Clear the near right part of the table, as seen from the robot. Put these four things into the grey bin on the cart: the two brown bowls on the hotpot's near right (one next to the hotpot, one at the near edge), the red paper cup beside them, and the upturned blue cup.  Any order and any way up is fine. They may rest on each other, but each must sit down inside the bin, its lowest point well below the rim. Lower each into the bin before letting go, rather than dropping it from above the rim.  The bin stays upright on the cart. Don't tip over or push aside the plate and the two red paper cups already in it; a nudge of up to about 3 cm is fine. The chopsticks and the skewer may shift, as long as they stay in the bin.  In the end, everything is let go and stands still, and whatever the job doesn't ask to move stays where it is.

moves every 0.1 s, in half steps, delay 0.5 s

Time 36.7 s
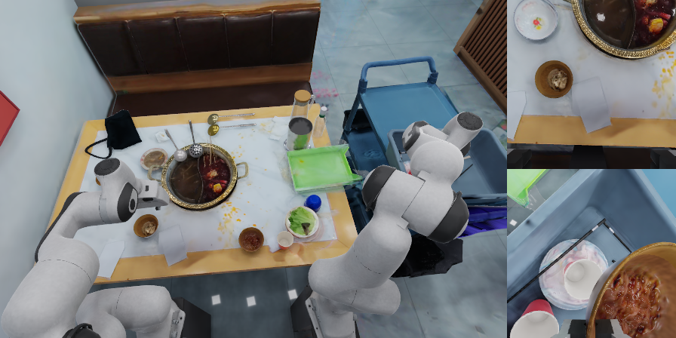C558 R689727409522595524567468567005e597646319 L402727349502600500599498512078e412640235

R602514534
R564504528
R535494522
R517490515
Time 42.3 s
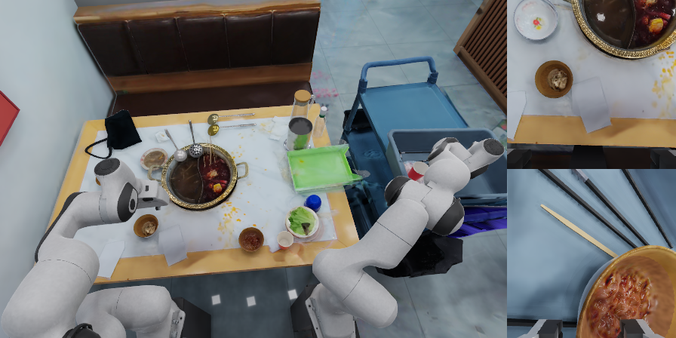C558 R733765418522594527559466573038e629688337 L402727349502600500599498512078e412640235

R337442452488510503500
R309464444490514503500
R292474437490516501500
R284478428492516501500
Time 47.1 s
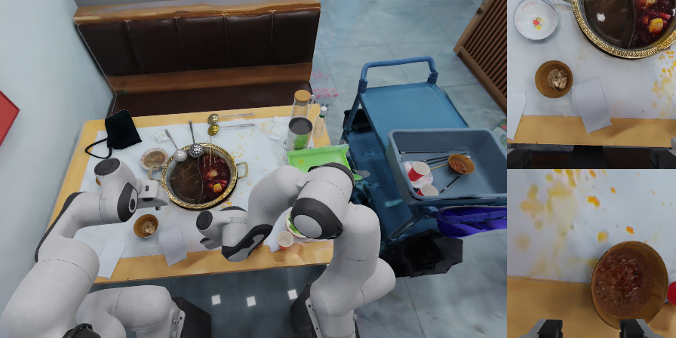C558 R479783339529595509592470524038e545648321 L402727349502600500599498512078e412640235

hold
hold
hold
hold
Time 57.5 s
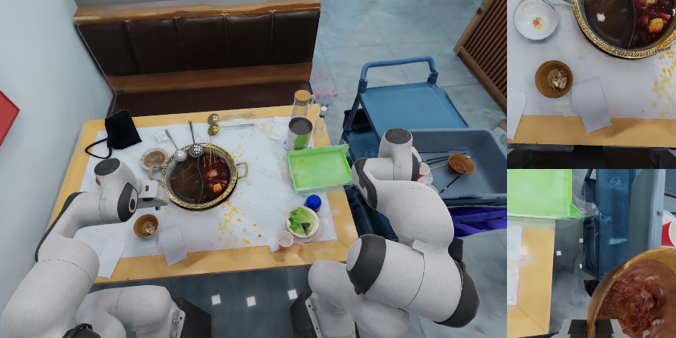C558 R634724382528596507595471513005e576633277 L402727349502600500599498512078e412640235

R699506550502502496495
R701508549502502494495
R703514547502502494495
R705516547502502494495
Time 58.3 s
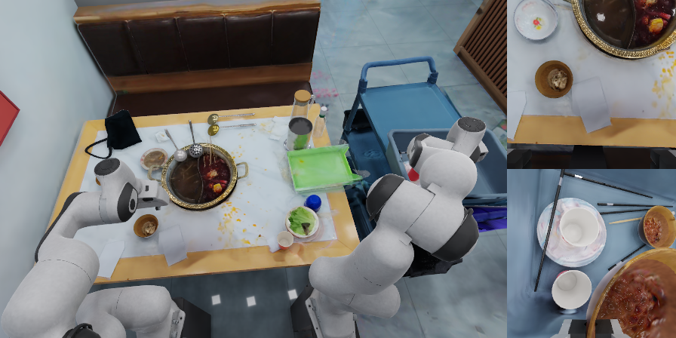C558 R691725390529595505595470511005e595641310 L402727349502600500599498512078e412640235

R648566537
R622586534
R584602529
R559608526
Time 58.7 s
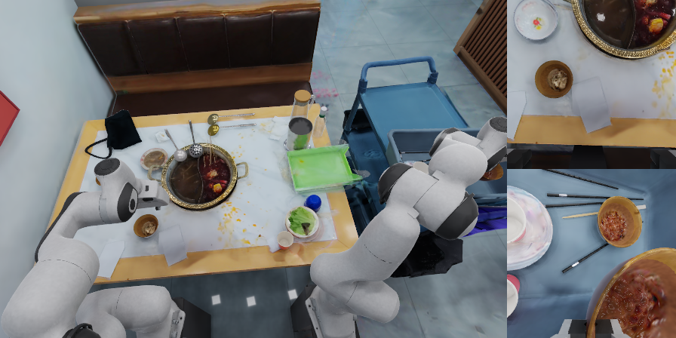C558 R720729393531595505594469510005e609654324 L402727349502600500599498512078e412640235

R537604522506502498495
R529600520508502497495
R525582516508502495495
R525568512508502495495
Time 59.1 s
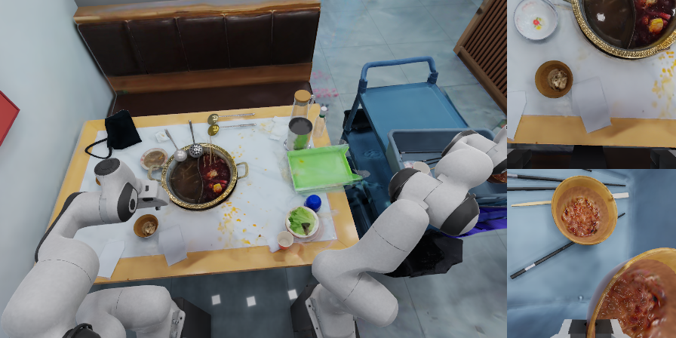C558 R739746396530595503595470511005e624673331 L402727349502600500599498512078e412640235

R523546509508504495495
R523528509510504495495
R523512509510506495495
R519506509510506497495
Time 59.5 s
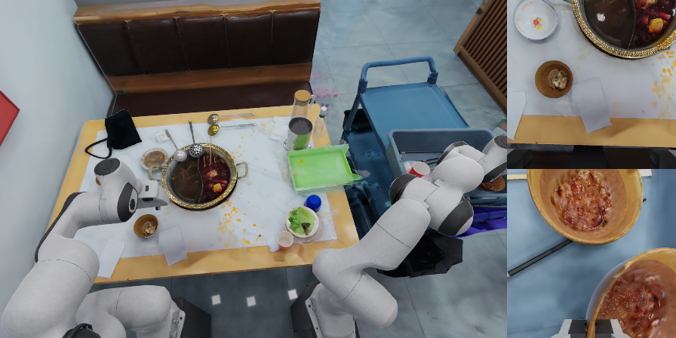C558 R740765398529596502595471512005e629684335 L402727349502600500599498512078e412640235

R516506507510506497495
R516504507510506497495
R514504507508506499495
R514504507508506499495
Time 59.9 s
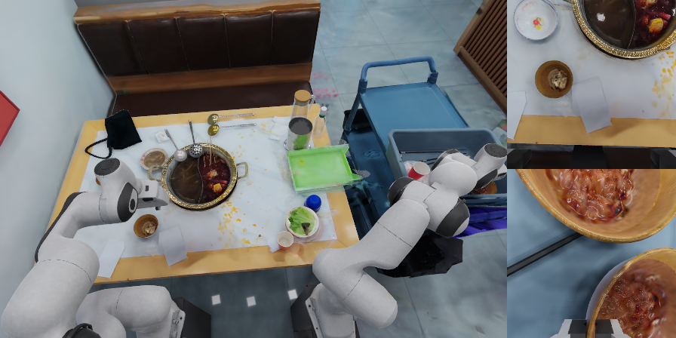C558 R741771398530595502594470513005e630689336 L402727349502600500599498512078e412640235

R514504507508506499495
R514504505508506499495
R512504505508506499495
R508504502506504498495
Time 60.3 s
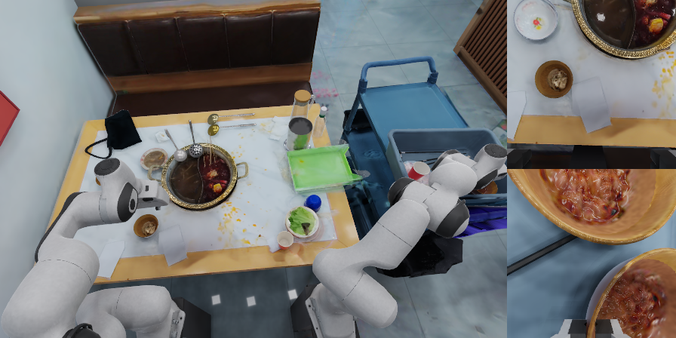C558 R742772398531595503594469512005e631689335 L402727349502600500599498512078e412640235

R506504502
R504504502
R504504502
hold
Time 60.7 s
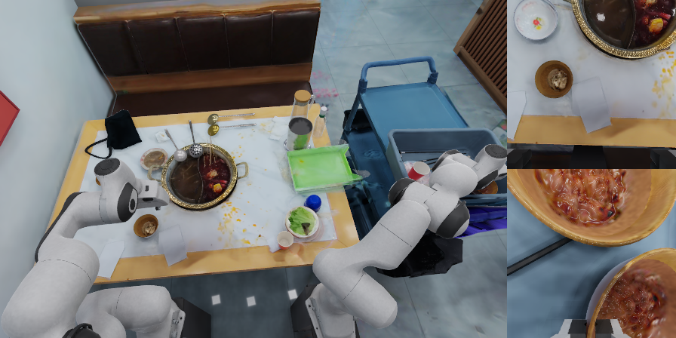C558 R743772399531595505594469511005e631690335 L402727349502600500599498512078e412640235

hold
hold
hold
hold
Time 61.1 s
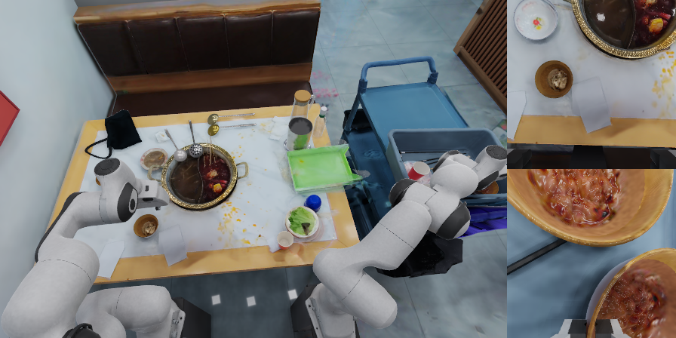C558 R743772399531595506594468510005e632690335 L402727349502600500599498512078e412640235

hold
R498502500500500500540
R498502500500500500540
R500502500498500500533
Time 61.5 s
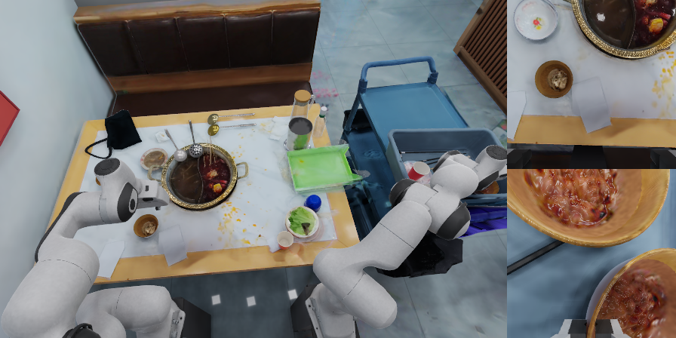C558 R743772399532595506594468509005e632691335 L402727349502600500599498512078e412640235

R502494500500500500512
R502484500
R502482500
R500486498
R496472496
R492456494
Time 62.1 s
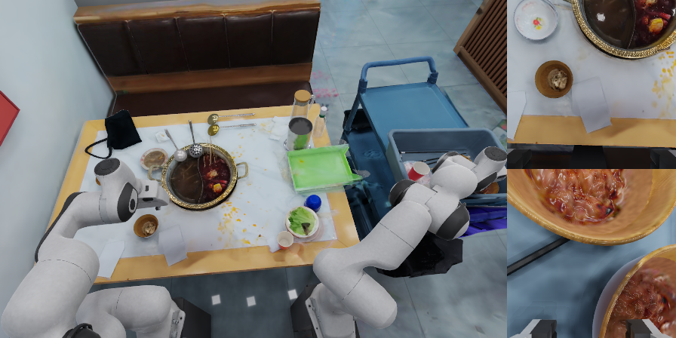C558 R743774399531595506595469509046e632692335 L402727349502600500599498512078e412640235

R489420491
R483390489
R469358482496500504500
R457340475494500504500
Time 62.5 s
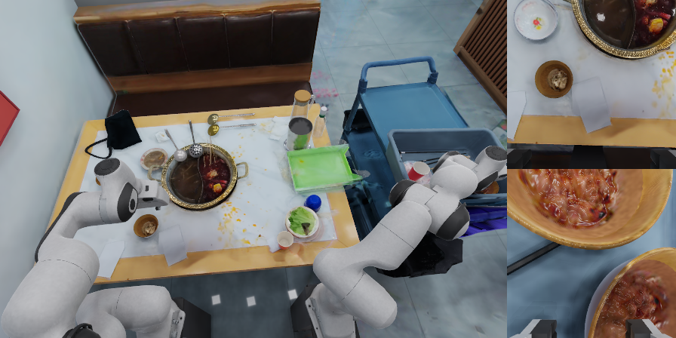C558 R744772400532595507594468509046e632691335 L402727349502600500599498512078e412640235

R426352469492500505500
R396372463490498505500
R352408461490500507500
R318436455489502509500
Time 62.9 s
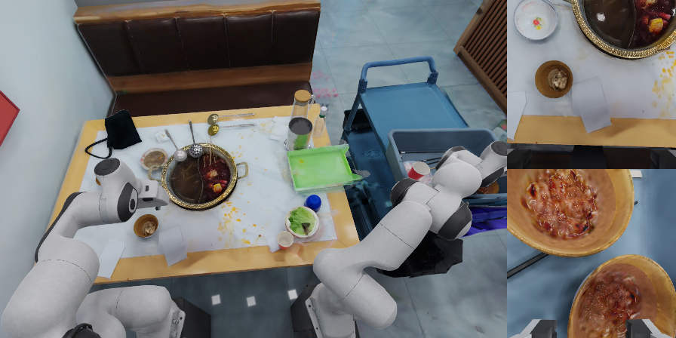C558 R745756401533594509594466507046e630683333 L402727349502600500599498512078e412640235

R289460451489504511500
R275472446491506511500
R269482444493506512500
R269490442495506512500
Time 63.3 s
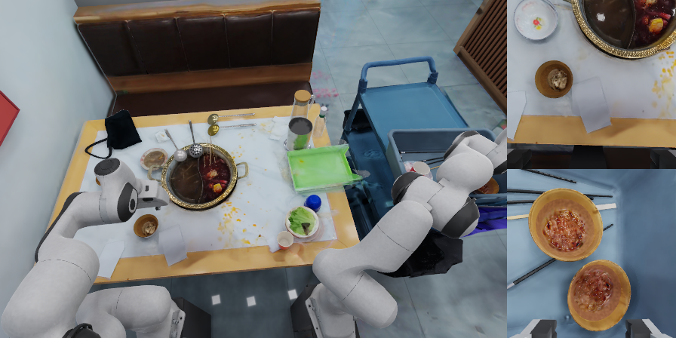C558 R738737401533594510594467507046e623670330 L402727349502600500599498512078e412640235

R271500444495504510500
R275506444497504510500
R277518448497504510500
R279524450499504510500
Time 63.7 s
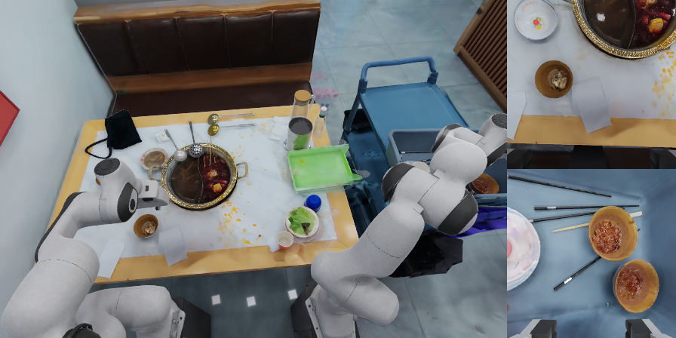C558 R711730400527596506596472505046e608653323 L402727349502600500599498512078e412640235

R282536454499504510500
R284542457499504510500
R290554459499504510500
R294560461499504510500
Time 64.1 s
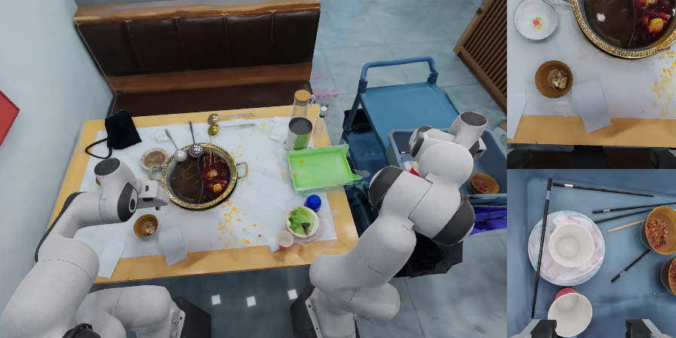C558 R676730397521598504598479501046e593641311 L402727349502600500599498512078e412640235

R302570462499502510500
R306578464499502510500
R312588466499504510500
R314594468501506510500
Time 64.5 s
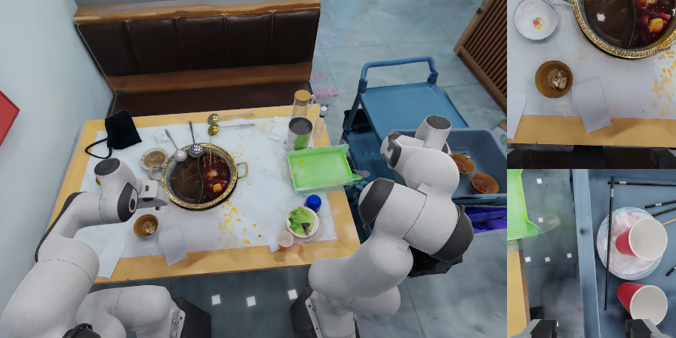C558 R650734396515599503599485497046e585636303 L402727349502600500599498512078e412640235

R319602471501506512500
R325608473499504512500
R337620478499504510500
R345630484498504508500
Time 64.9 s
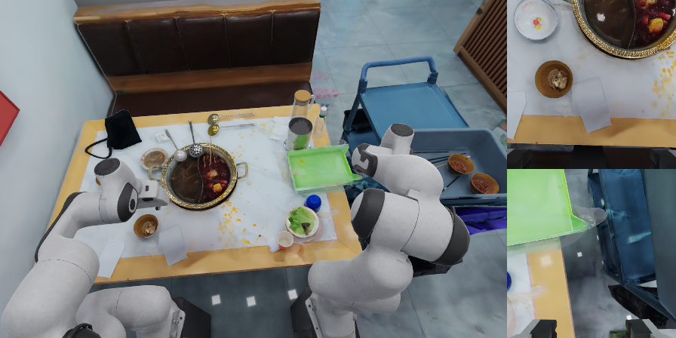C558 R619747395510600502599491493046e580635299 L402727349502600500599498512078e412640235

R363630487498504508500
R378624488496502506500
R409600488496502504500
R431580488
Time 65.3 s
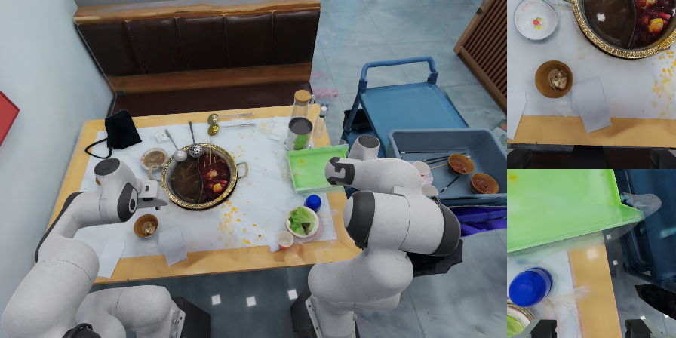C558 R596758394505600503599496490046e577636303 L402727349502600500599498512078e412640235

R459548489
R476528493
R486514493
R491510491
